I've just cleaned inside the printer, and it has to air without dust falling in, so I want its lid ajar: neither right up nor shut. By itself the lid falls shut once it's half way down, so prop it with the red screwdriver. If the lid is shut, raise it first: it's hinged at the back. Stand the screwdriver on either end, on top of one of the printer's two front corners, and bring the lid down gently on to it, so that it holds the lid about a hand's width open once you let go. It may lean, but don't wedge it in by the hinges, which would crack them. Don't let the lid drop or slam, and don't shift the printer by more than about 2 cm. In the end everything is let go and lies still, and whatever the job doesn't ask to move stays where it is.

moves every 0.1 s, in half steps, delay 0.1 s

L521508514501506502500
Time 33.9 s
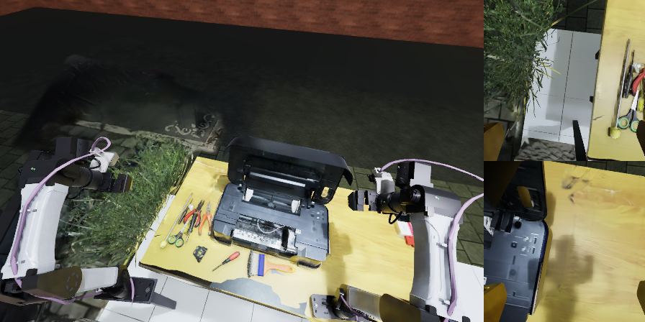C549 R608646336505588547600498495094 L388647352503588547600501491094

L544516526503512501500
L567524537504518501493
L574530541504518501493
L576528545507518502500
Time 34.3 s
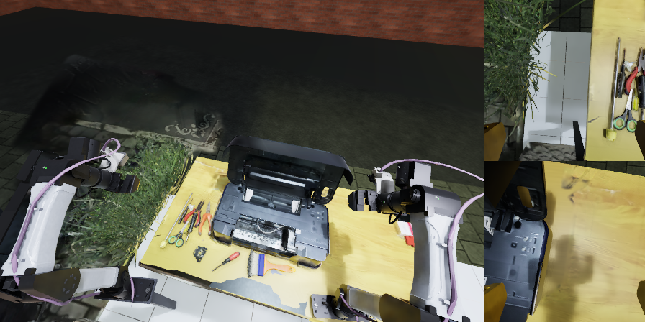C549 R608646336505588547600498495094 L395649355507588547598502482090

L576524540509516501495
L578522538511514501495
L578522533510514499500
L581522528510514499500
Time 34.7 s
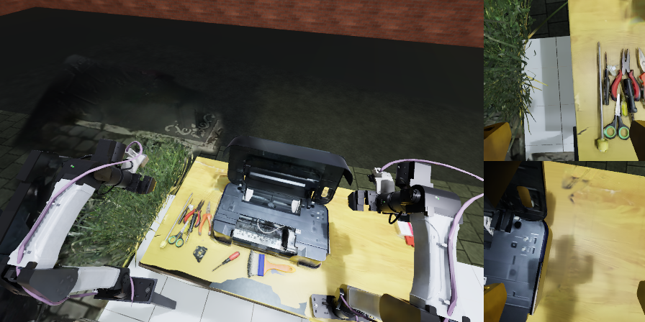C549 R608646336505588547600498495094 L409654359512587547595503470084

L583524523510514499500
L584524519510512499500
L584524513511512496492
L585522508511512496492
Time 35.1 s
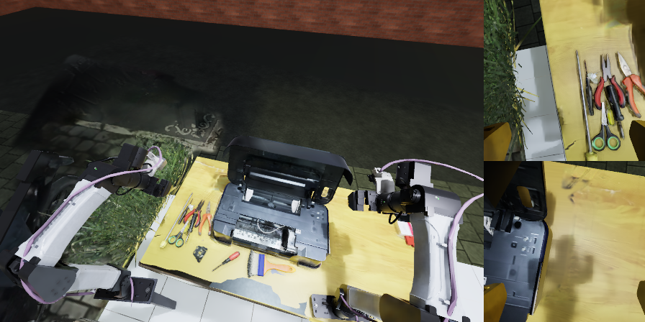C549 R608646336505588547600498495094 L423659360517586548591504460082

L584522506511512496500
L587520501511512496500
L585522497509512495500
L584522492509512495500
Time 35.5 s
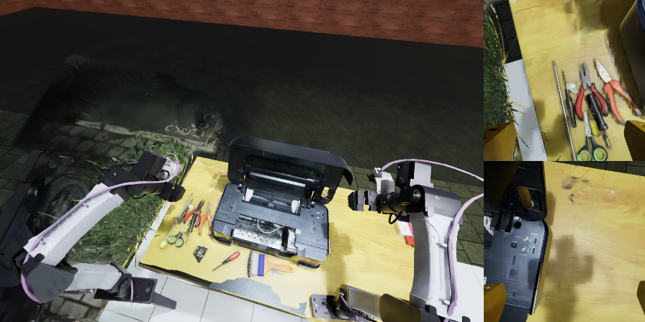C549 R608646336505588547600498495094 L436663359523584549587505451076

L582522486509512495492
L582522482509512495492
L582522480508510493500
L580524476508510493500
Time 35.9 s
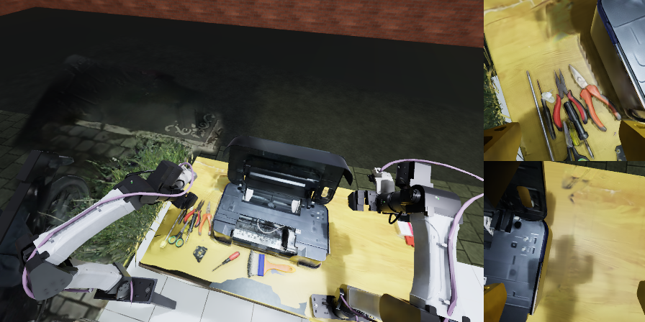C549 R608646336505588547600498495094 L450667354529583548581505442069

L577524471508510493500
L578522468508510493500
L575522465508510491493
L574524463508510491493
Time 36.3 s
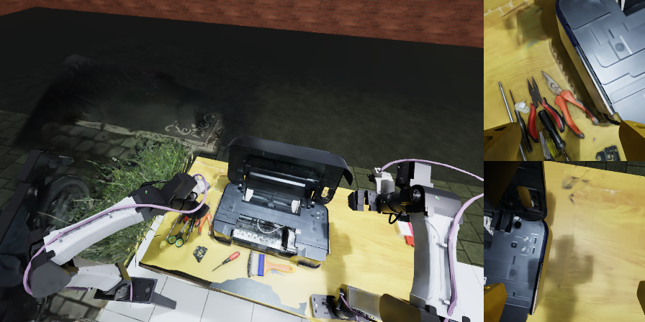C549 R608646336505588547600498495094 L462671347535581547576505435068

L571526460508510491500
L570524456508510491500
L567526453507510489500
L564526452507510489500
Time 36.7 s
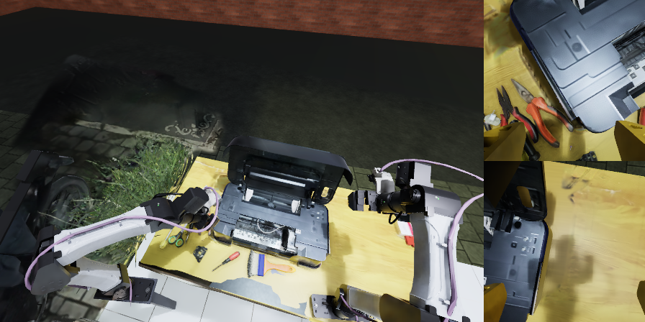C549 R608646336505588547600498495094 L473676338541579545569504428063

L561526449507510489493
L560528447507510489493
L560528445507510489500
L555532444505508488500
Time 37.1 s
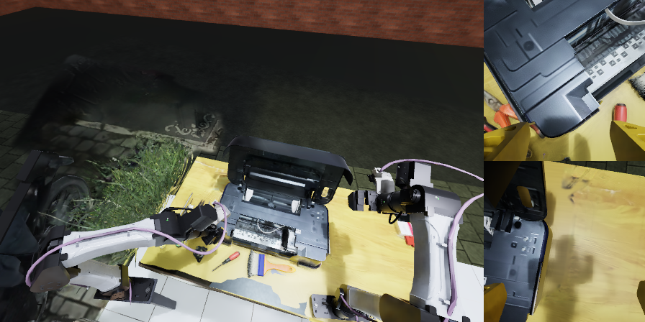C549 R608646336505588547600498495094 L482681328547577542563504422056

L551534443505508488500
L548536442505508488500
L543544446505508488494
L539554452505506488494
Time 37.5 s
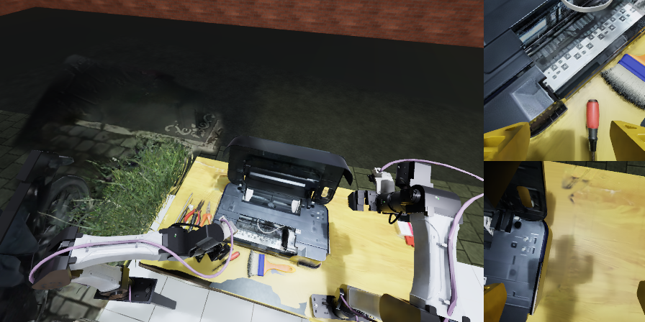C549 R608646336505588547600498495094 L488688317553576538556503417055

L533558460503504489500
L526560477503500489500
L520552491503498489500
L513544502503496489500
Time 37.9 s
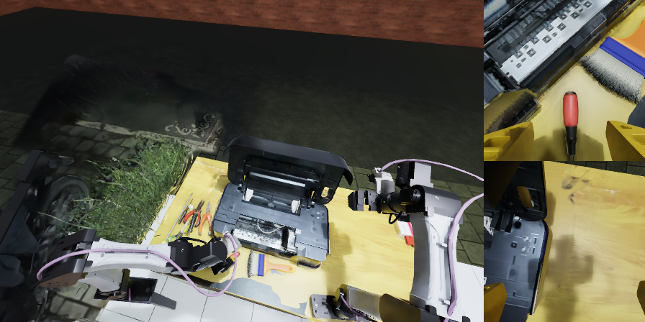C549 R608646336505588547600498495094 L491699310555575536552502415051

L512536505503496491500
L512522505503496491500
L510518505503498491500
L508516504504498492500
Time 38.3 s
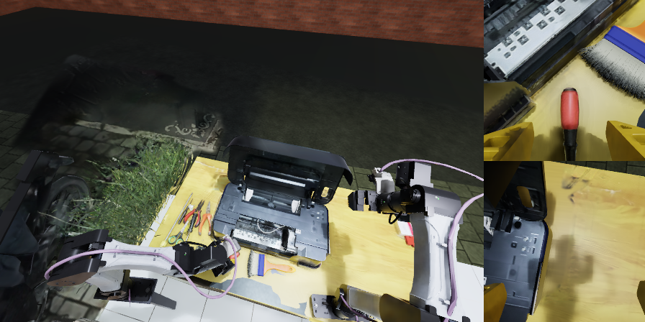C549 R608646336505588547600498495094 L492706310556574536553502415051

L505518503503498495500
L503518503
L501518502
L501520502
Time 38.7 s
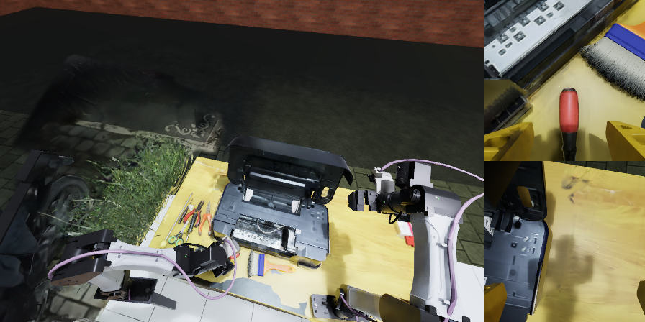C549 R608646336505588547600498495094 L492709310557573537553501415051

L501520502
L501514502
L501506502
hold
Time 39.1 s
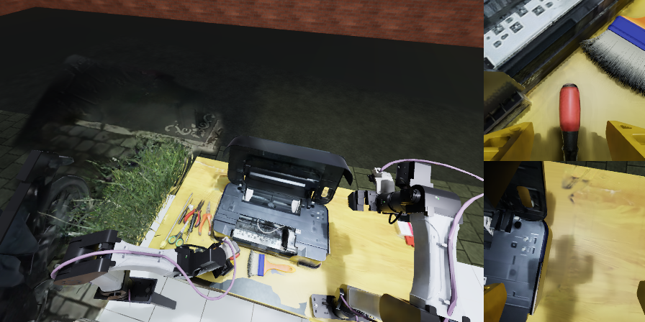C549 R608646336505588547600498495094 L491711310557573537553501415051

hold
hold
hold
hold
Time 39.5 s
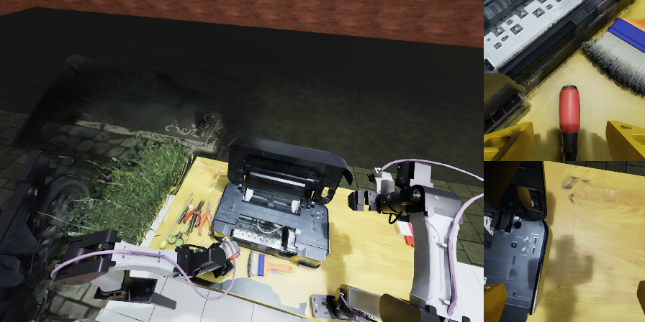C549 R608646336505588547600498495094 L491711310558573537553501415051

hold
hold
hold
hold
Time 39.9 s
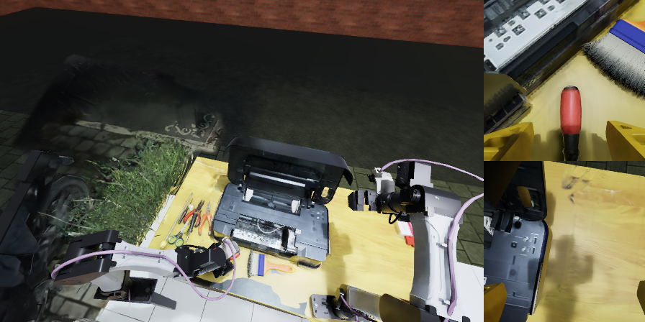C549 R608646336505588547600498495094 L492711310558572538554501416051

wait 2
L511516503500502500492
L519528506500504500492
L521530508
L522522510499506498500
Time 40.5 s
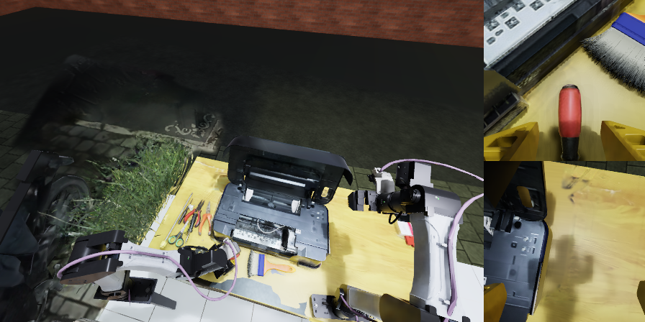C549 R608646336505588547600498495094 L492715310557573538554502416043

L526510508500508494500
L528506508500508494500
L524506509500506494500
L521504508500506494500
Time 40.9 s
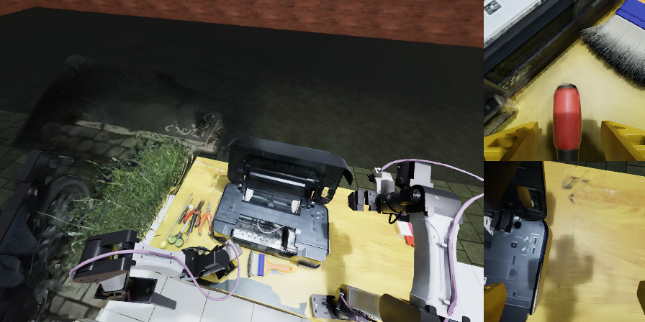C549 R608646336505588547600498495094 L494720311557574537552503415043

L521502508500504494500
L520504508499504496500
L517504507
L515498508499504496460
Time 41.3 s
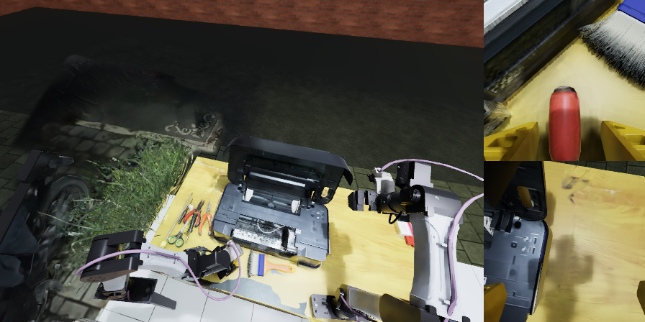C549 R608646336505588547600498495094 L495722311557573537552502415043

L517492507500504494460
L516490505499504496479
L515490506499504496480
L513490506499504496480
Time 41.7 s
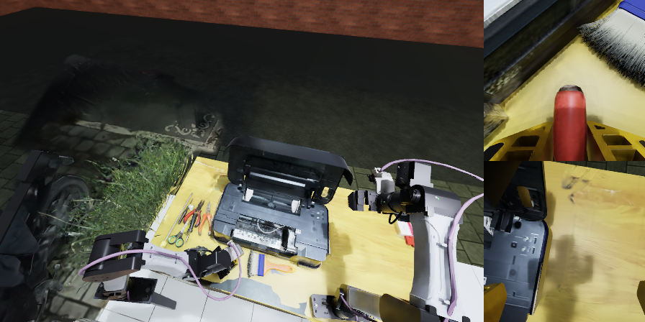C549 R608646336505588547600498495094 L495723311558573537552502414021

L513492506499504496480
L512492505
L511490503
L511490501
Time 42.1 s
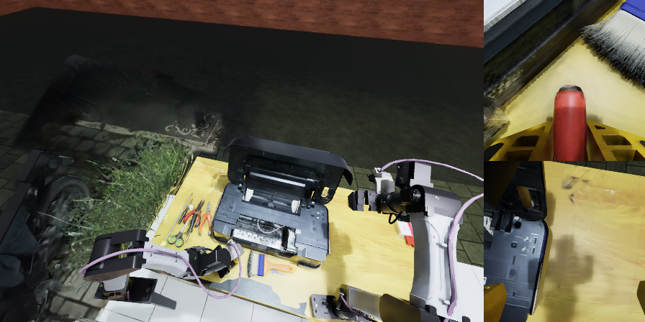C549 R608646336505588547600498495094 L496723312558573536551502414021

L507492502
L504494501
hold
hold
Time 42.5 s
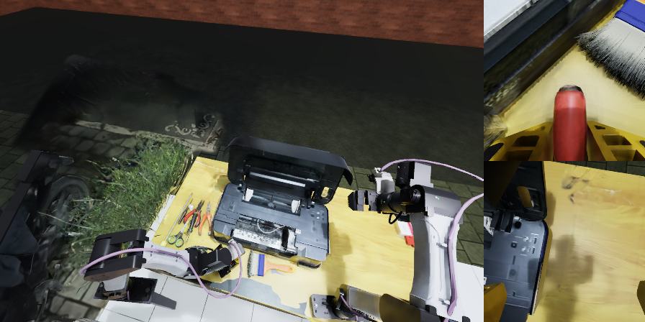C549 R608646336505588547600498495094 L497722312559573535550501413021

hold
L497470497
L492442494
L492398496494494500490
L494362500487490498490
L499352509473484500490
L489368516460478507490
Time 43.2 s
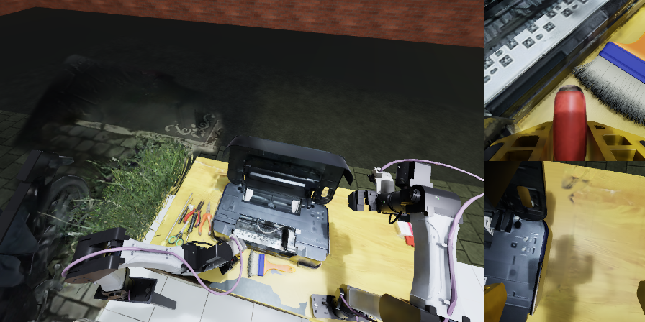C549 R608646336505588547600498495094 L500705312562570535551497414021

L470410518450474514490
L455440510445472520490
L443470500442472521490
L446480495442472517490
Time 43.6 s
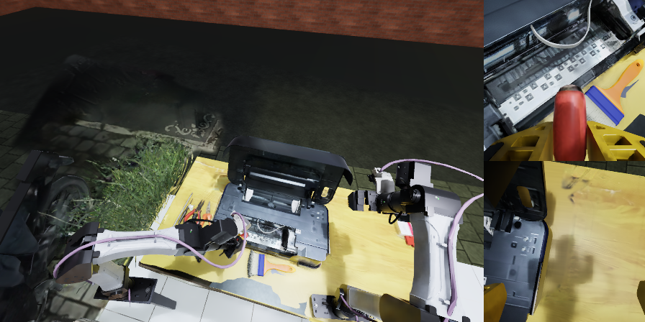C549 R608646336505588547600498495094 L502685319560575529561480424021

L448494494442470515490
L451502493444470514490
L458506493443468512490
L464512493445468512490
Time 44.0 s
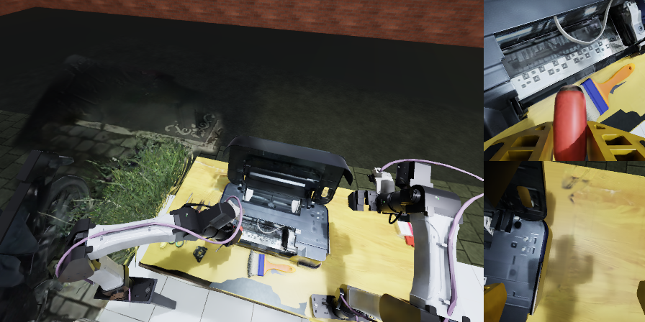C549 R608646336505588547600498495094 L497679321555581519572465441021

L464516493443466512490
L466518492445466512490
L468514493445466512490
L470514493445466512490
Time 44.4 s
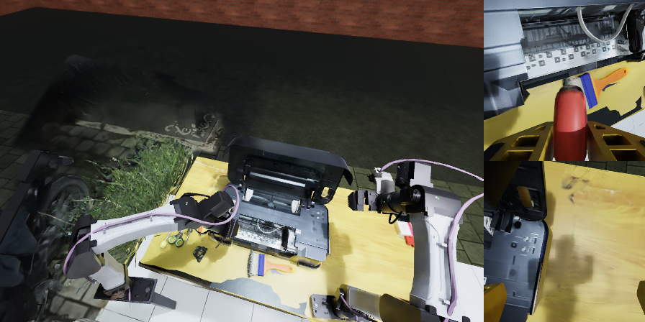C549 R608646336505588547600498495094 L494679324552585508581455463021

L470514493444466510490
L470514491444466510490
L469514489445466512490
L474510490445466512490
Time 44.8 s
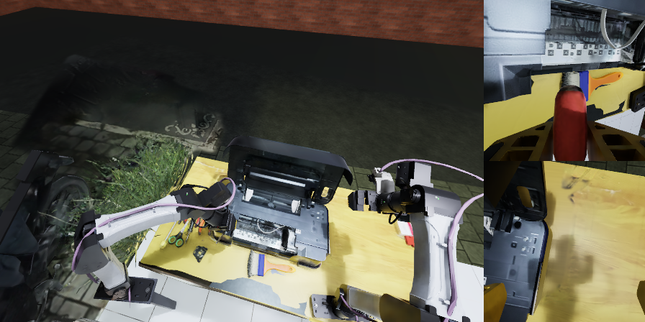C549 R608646336505588547600498495094 L492679326550587498586450488021

L475508489445466512490
L473508488445464512490
L473508488445464512490
L473506488443464512490
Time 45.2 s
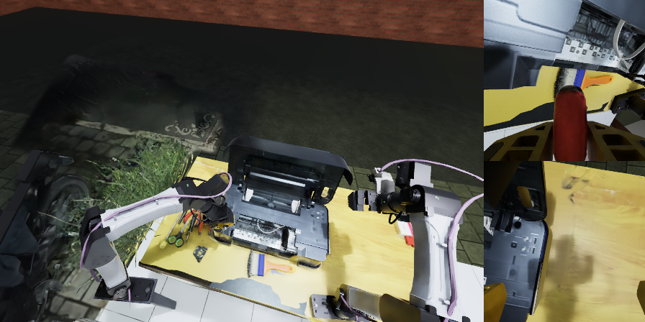C549 R608646336505588547600498495094 L490679329550586488586452514021

L474504490442464510490
L475502489442464510490
L474502485440466511490
L476500485440466511490
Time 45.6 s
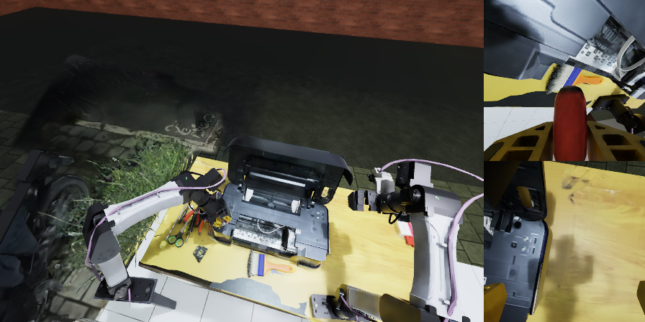C549 R608646336505588547600498495094 L488679331552583479582458539021

L477500487440466511490
L477502487439464514490
L477502488439466512490
L477504488439466512490
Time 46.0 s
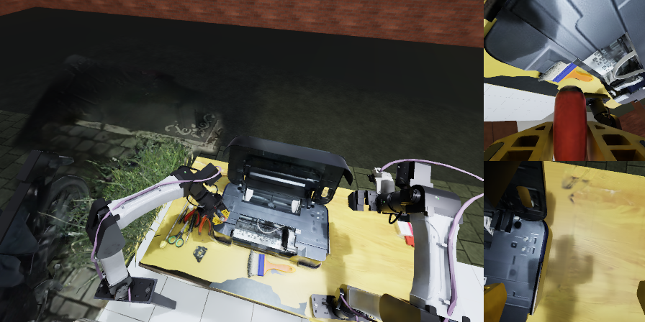C549 R608646336505588547600498495094 L486678334555578471574470560021

L479514488442468510490
L482520485449474510490
L485524480453480509490
L485526473459486511490
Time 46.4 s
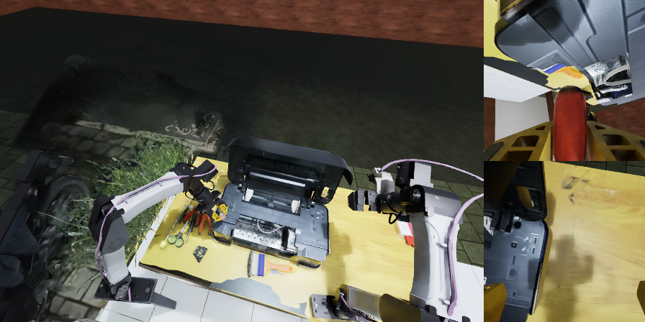C549 R608646336505588547600498495094 L484679337559573466564483575021

L485530473463488510490
L485528473467490509490
L484530476469490508490
L485530480469490508490
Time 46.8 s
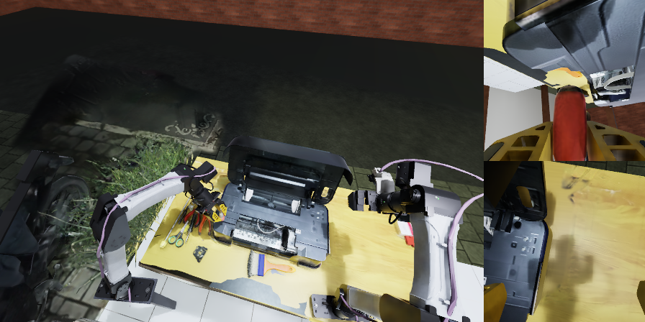C549 R608646336505588547600498495094 L484681337560571463560490579021

L487528479471492509490
L488524477473494509490
L488520475477496507490
L487516473477496507490
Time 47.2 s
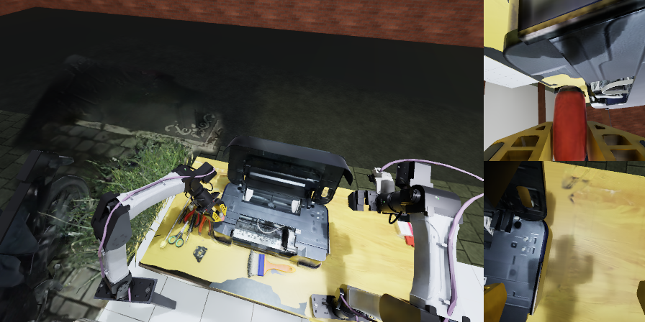C549 R608646336505588547600498495094 L483683338561570462558493581021

L485514473479498507490
L485512473479498507490
L485512473479498507490
L488510477482498508490
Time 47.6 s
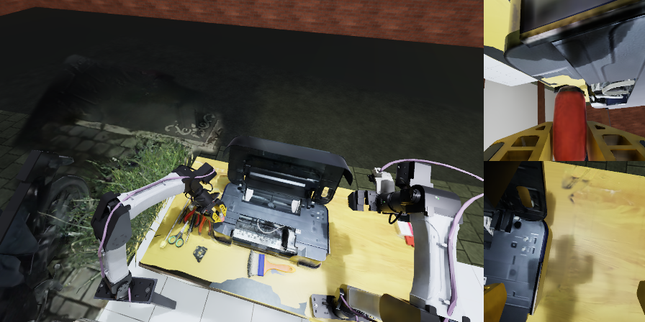C549 R608646336505588547600498495094 L483684337561569461557495582021

L490508482485498507490
L494504487491500505490
L496504493
L499502496
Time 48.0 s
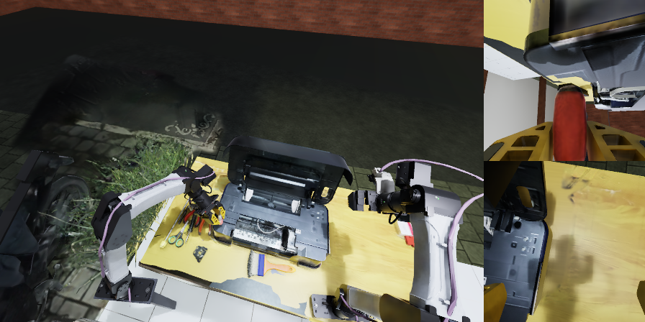C549 R608646336505588547600498495094 L482685335560568457557502582021

hold
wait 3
L501504502501500497490
L499510503
L499512503
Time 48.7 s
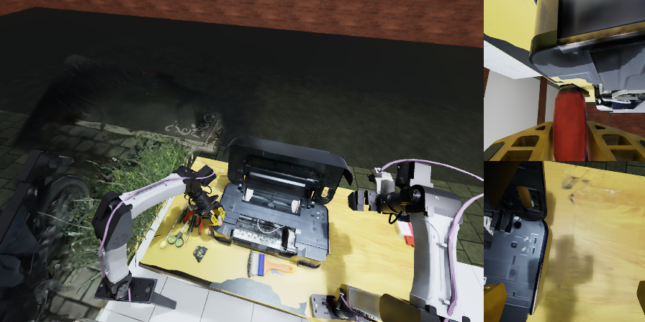C549 R608646336505588547600498495094 L482686334559568456557504582021

L499514504503500495490
L501514508504500492490
L501512508504500492490
L501508508504500492490
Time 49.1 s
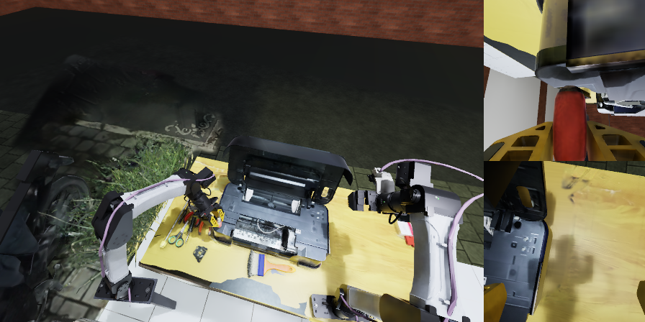C549 R608646336505588547600498495094 L481688334559567455556505582021

L502506508504500492490
L504506507504500494490
L504510507505502496490
L500500500500500500490
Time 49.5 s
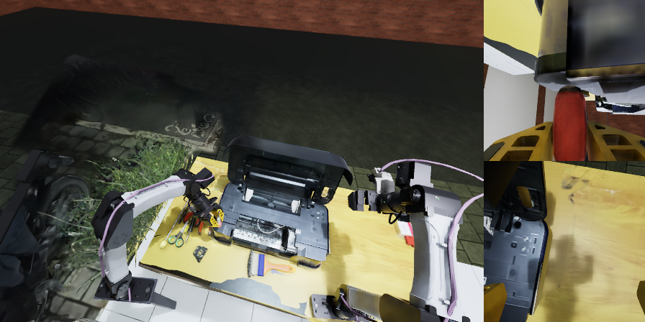C549 R608646336505588547600498495094 L481689334561566455556505583021

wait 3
L501502502
L501504504504500499490
L501506504
L501510504
L501512504
L501514504
L500500500500500500490
